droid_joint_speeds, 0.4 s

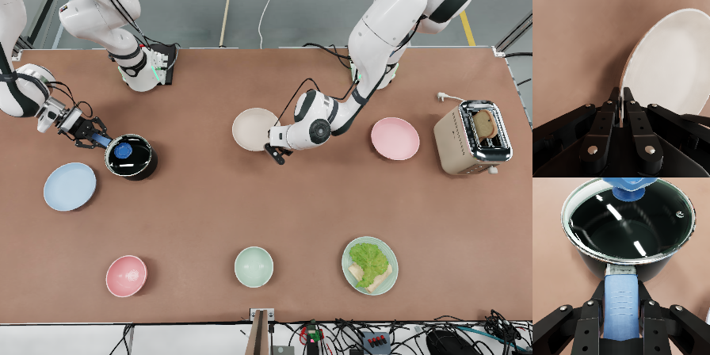R joints 27 7 -58 -155 66 125 -152, 358 -592 80, 27 62 -74, 90 -43 -3, 34. L joints -25 30 -21 -119 -32 144 26, 353 58 56, -33 -35 -88, -61 -64 48, 7. Camera 832 25 1035, -32 0 -95, 1 100 0

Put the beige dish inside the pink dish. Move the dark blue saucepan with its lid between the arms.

[0.08, -0.52, 0.52, -0.13, -0.10, 0.38, 0.58, 1.00, 0.37, -0.32, 0.09, -0.32, 0.08, -0.32, 0.57, 1.00]
